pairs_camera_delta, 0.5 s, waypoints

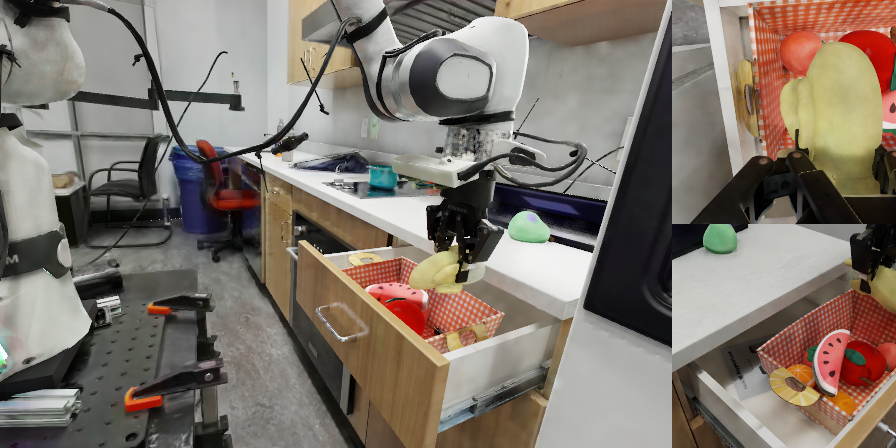R 184 73 525, -8 96 28, -39 -29 88, 43. Camera 213, 6 -96 -28

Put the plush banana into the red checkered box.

position x=+0 y=+69 z=+18 rotation rx=-0.3 ry=-3.1 rz=-1.9 grip=-40
